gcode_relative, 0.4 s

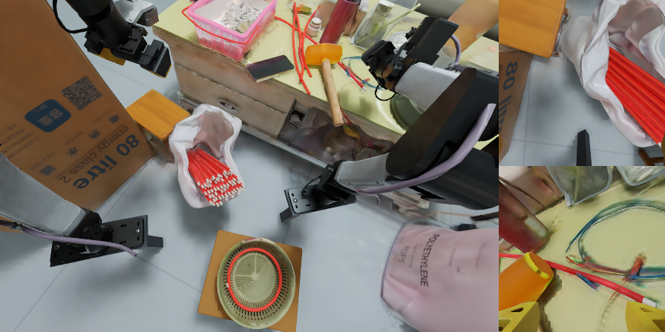R 323 -514 481, 78 -41 -46, -61 -68 -41, 51. L 328 126 510, 20 -12 -97, -50 -87 0, 93. Camera -88 -4 839, 37 -17 -91, -21 -97 10

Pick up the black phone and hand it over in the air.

T1 G91 G1 X22.9 Y86.7 Z-15.0 A10.0 B-11.1 C-4.9 S49.7
T2 G91 G1 X0.0 Y0.0 Z0.0 A0.0 B0.0 C0.0 S93.6
